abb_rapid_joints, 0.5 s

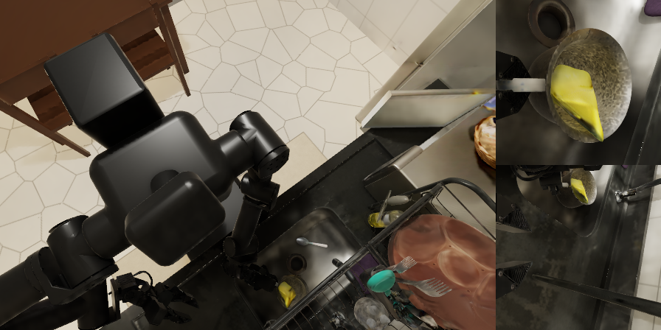R joints 2 -91 67 -141 -51 -9 -38, 253 -205 173, 68 32 -67, 42 -91 0, 36. L joints -11 3 -58 -59 57 -19 65, 371 81 -73, 56 36 -75, 54 -84 0, 9. Camera 198 63 1181, -25 17 -95, 57 82 0
T_ROB_R: MoveAbsJ [2.2,-91.0,67.3,-141.2,-51.0,-9.4,-38.4], vmax, fine, tool0;
T_ROB_R: g_MoveTo 36.4;
T_ROB_L: MoveAbsJ [-10.7,3.1,-58.2,-59.5,57.4,-18.6,65.4], vmax, fine, tool0;
T_ROB_L: g_MoveTo 8.8;

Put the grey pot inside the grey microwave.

T_ROB_R: g_MoveTo 36.5;
T_ROB_L: MoveAbsJ [-10.2,5.4,-58.6,-65.5,57.2,-16.6,68.8], vmax, fine, tool0;
T_ROB_L: g_MoveTo 0.0;
